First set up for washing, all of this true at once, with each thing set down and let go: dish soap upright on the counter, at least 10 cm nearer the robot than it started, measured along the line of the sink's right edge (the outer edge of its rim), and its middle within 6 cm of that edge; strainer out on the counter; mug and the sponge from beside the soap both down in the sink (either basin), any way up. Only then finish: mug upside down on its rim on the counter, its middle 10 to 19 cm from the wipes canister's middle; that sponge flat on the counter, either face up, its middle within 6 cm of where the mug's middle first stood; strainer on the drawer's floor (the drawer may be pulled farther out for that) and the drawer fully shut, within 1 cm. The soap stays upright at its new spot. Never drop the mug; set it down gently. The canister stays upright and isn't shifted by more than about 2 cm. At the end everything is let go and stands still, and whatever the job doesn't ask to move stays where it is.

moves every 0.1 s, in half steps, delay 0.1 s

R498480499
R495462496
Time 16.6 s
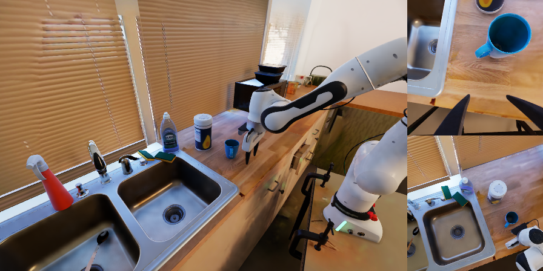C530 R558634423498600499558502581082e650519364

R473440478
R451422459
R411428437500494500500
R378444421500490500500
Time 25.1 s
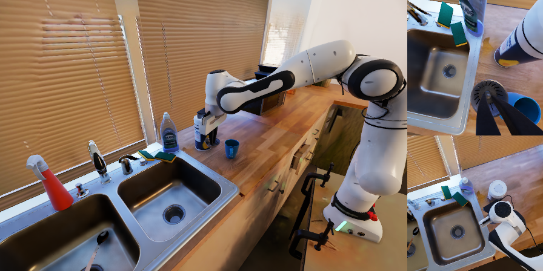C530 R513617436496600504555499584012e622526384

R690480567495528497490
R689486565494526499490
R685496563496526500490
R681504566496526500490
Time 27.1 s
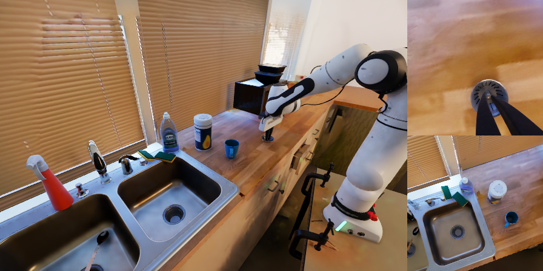C530 R600644487500600503576498565012e641522389

R494518490
R494520490
R494516490
R494512490
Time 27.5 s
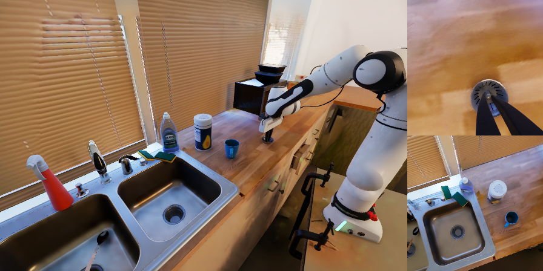C530 R601646487500600504576498565012e641522389

R494508490
R494508490
R495508491
R495508491
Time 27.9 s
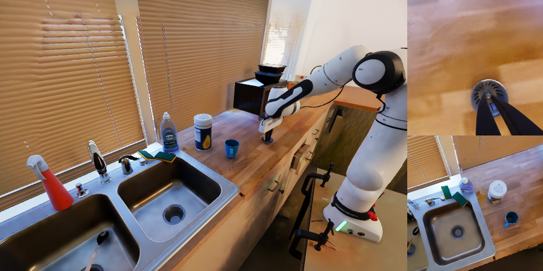C530 R600647487499600504576499565012e641522390

R497508492
R498508490
R498508490497500501517
R500508491497500501517
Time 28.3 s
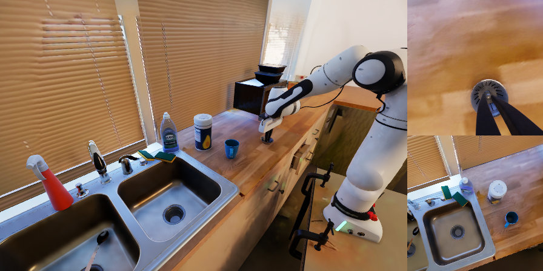C530 R600647487498600503576499565013e641522390

R499506493498500499513
hold
R500500500
hold
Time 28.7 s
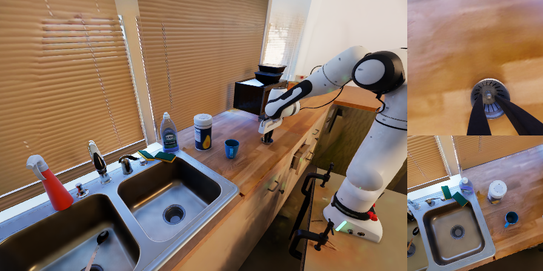C530 R600648485498600502576500565027e641522390

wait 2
R500478500
R500454500
R498414499493506501500
R497376496488514501500
R492358494474532503500
R486358491464546505500
R476376486453558506500
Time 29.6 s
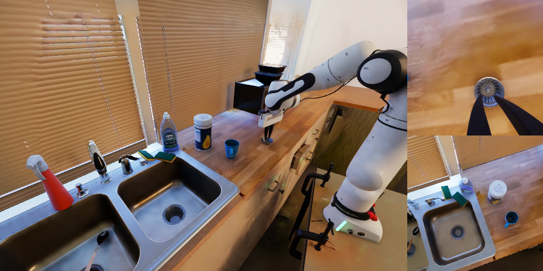C530 R598637484497600494581506559027e642521388

R468396484446564505500
R452424484443568503509
R441446485439568502509
R433466483437568501514
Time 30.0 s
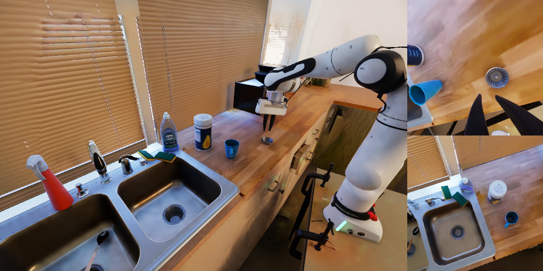C530 R591621478484594469594524523035e641523392

R431476482437566501510
R430482479438566499514
R431480478438566499510
R433478474437566501514
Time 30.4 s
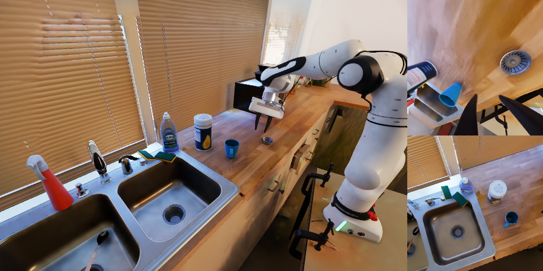C530 R579622473466580450594528482053e637526400

R433476472437566501510
R435480469437564503515
R437486465437564503511
R443504461439562502515
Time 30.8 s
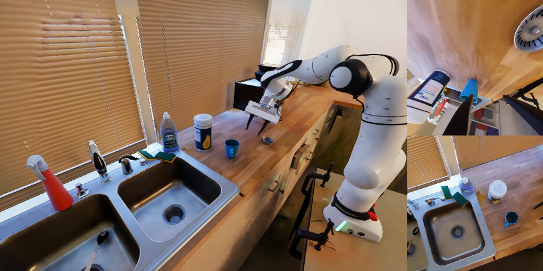C530 R568621470448564444583522448069e635528404

R448520461441558502510
R449538462454548502505
R449552459464536500500
R449544459477522498500
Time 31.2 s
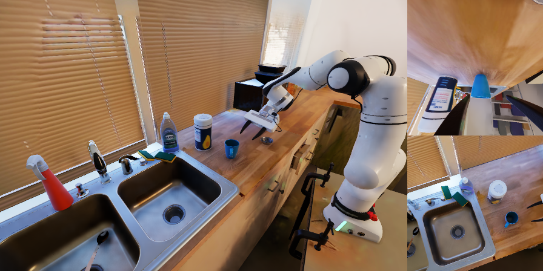C530 R559626465430547446564507423081e634529406

R450530460487510496500
R464508474494504495500
R477492487
R488482497
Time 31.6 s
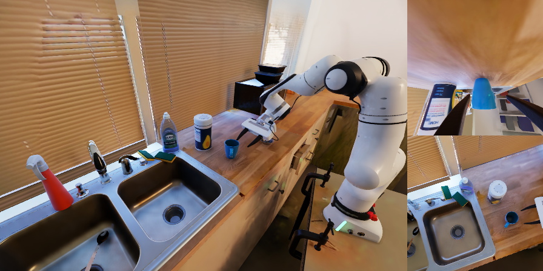C530 R553634459427544447559501419081e632530407

R496480500
R496480500
R496480500
R496480500
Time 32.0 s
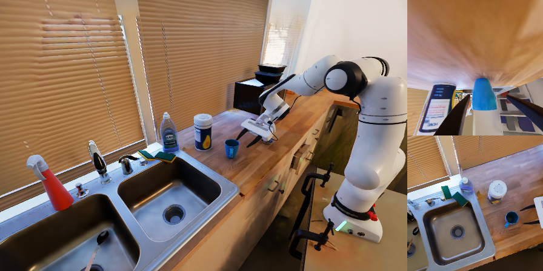C530 R552634459427544448559501419081e632530406

R498482499
R498484499
R500490500
R501498498
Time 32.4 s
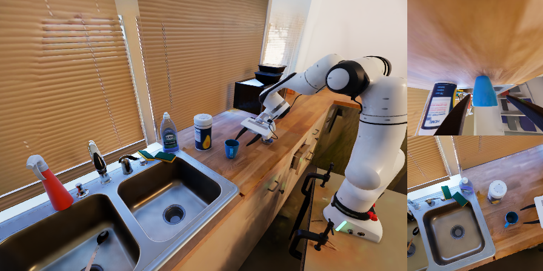C530 R552631459427544448558500418081e632529405

R503502499
R504504497
R504504497
R502504496
R502504496
R502504496
R503504499
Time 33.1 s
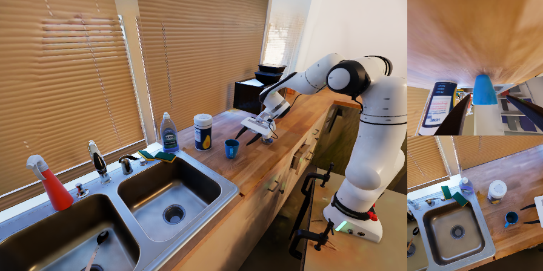C530 R552631459427544448558500418081e632529405

R503506499
R503506499
R503506499
R502504501
hold
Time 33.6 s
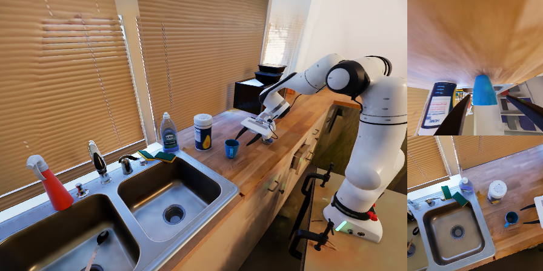C530 R552631459427544448558499419081e632529405

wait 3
R486506491
R471514482
R454522471
R441530465502502501500
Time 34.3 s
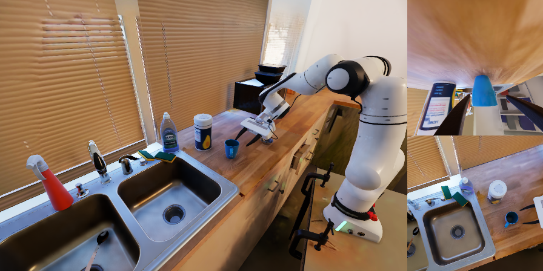C530 R551632458428544447559499419081e632529405

R436536467
R440536469502506501500
R448534475504506502500
R454528480504506502500
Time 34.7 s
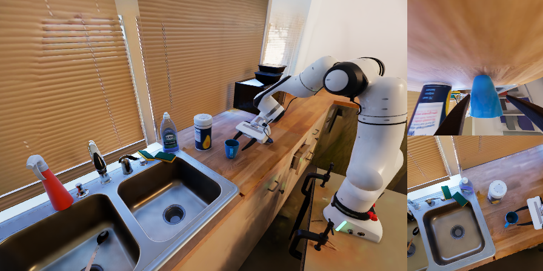C530 R543636452429544445560498420081e629530405

R460524485504508502500
R464520487504508502500
R469518490504508502500
R475516492504506502500
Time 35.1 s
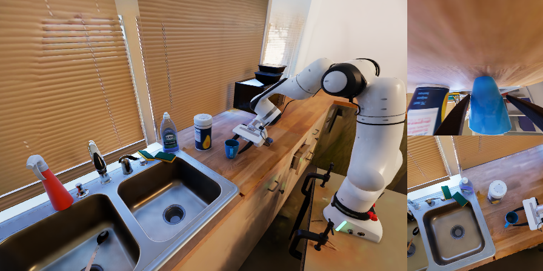C530 R538639449428544446560498420081e627531405

R480512495504506502500
R485510499504506502500
R487508500504506502500
R488508503504506502500
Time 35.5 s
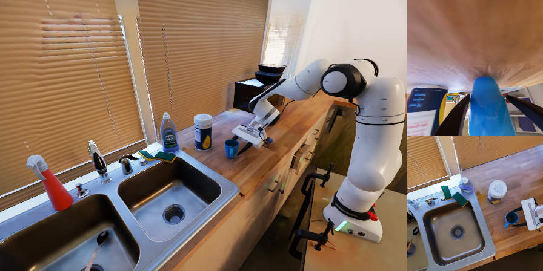C530 R537639448428544445560498420081e626531405

R488508503504506502474
R488508503504506502474
R491508500502506501483
R494508499503504499483
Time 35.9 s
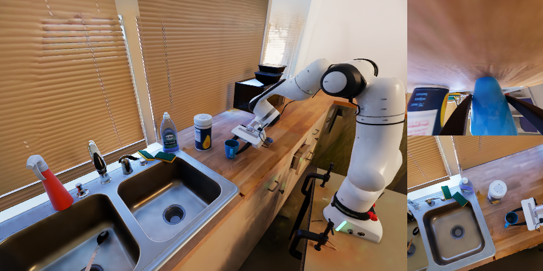C530 R536639449427543447558499419073e626531405

R496508498503502499483
R501508498
R502508496
R502508496
R504508497
R504508497
R504508497
R504508497
R504508497
R504484497
R504462497
R497430483504498497490
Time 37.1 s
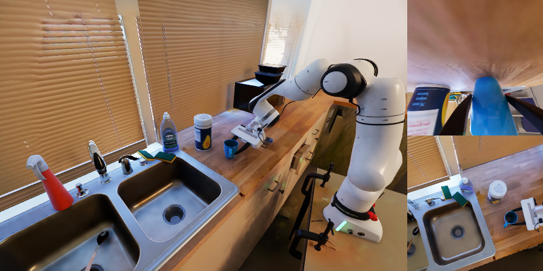C530 R535639449426543448558500418073e626531405

R492400465506496496490
R473370427514484489490
R460352394524474483490
R439368373536460475490
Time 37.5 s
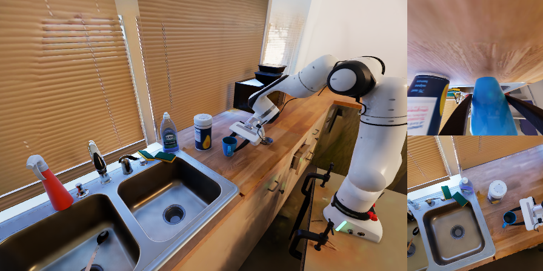C530 R532631445429546447561503421073e628528399

R424390368547452472490
R409430380553446468490
R393462399556444467490
R381494420556444467490
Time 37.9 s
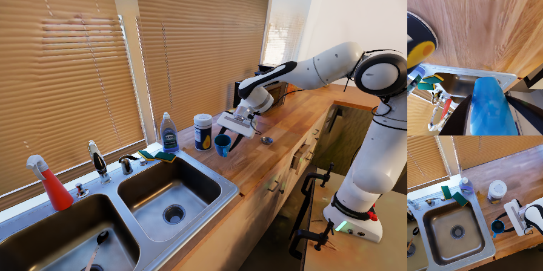C530 R518618421454571446583511445073e629524386

R370514437556444467490
R363534449554444466490
R356546457554446466490
R361566461556446467490
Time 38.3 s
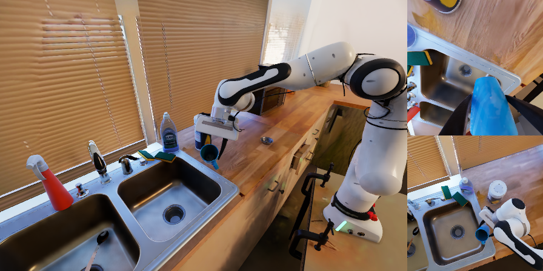C530 R504621408479589459596510473073e620527385

R374578461557446465490
R405598463556446463490
R429610468558448464490
R456620476560450464490
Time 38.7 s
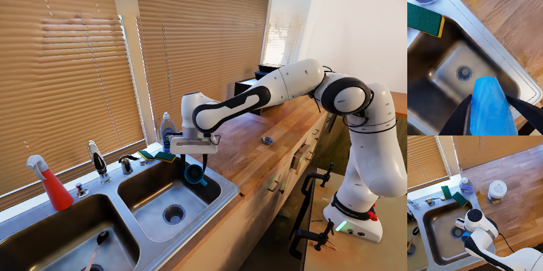C530 R487636396503599483600499507073e600540384

R477622484563450466490
R493624488562454468490
R502624487559456471490
R504610495549468477490
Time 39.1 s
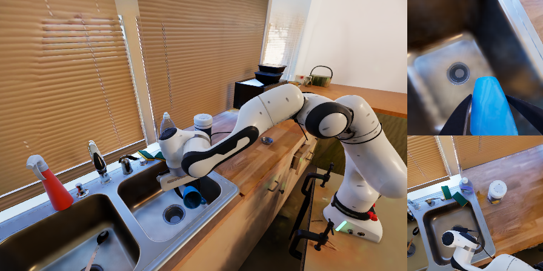C530 R485660386518597514591478535073e586554376

R505598504539480483490
R499570520529492492490
R491548531521500499490
R483528540516504503490
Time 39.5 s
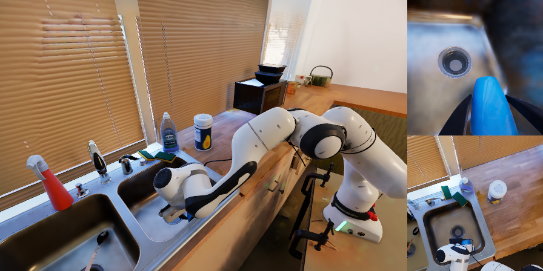C530 R488680379524592531582464544073e579565368

R481520544513506504490
R479506543513506504490
R480500541513506504490
R479494539513506504490
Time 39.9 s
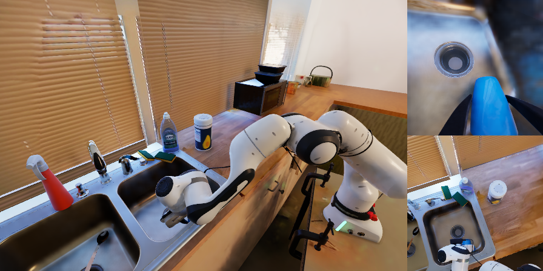C530 R489687380524592532582463544073e577569368

R480490537513508504490
R482488538513508504490
R482490538513506504490
R482490538513506504490
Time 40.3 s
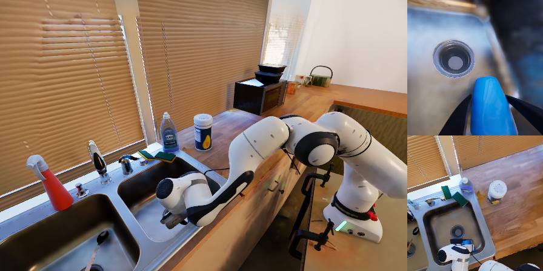C530 R488690380524592532582464544073e577570368

R483492536514506503490
R483494534514506503490
R485498535513506502490
R486502533513508502490
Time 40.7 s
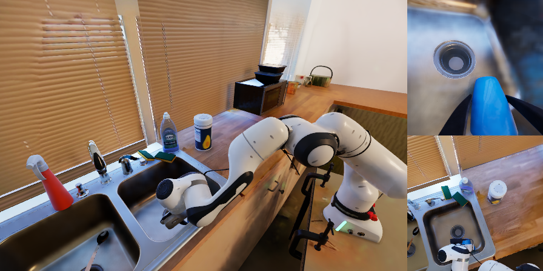C530 R488690380523592532582464544073e577571368

R488506534513508502490
R488506534513508502490
R488506534513508502490
R488506534513508502490
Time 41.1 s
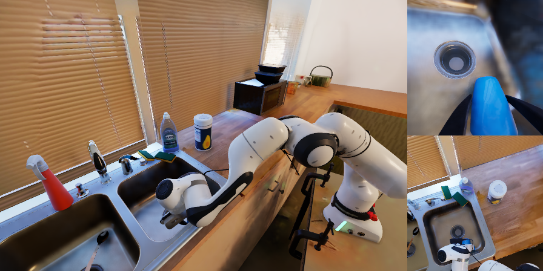C530 R488690380523592532582464544073e576571368

R488506534513508502490
R490506535513508502490
R491506533513508502490
R491504531511506501490
R495504529511504501490
R497504525507504499490
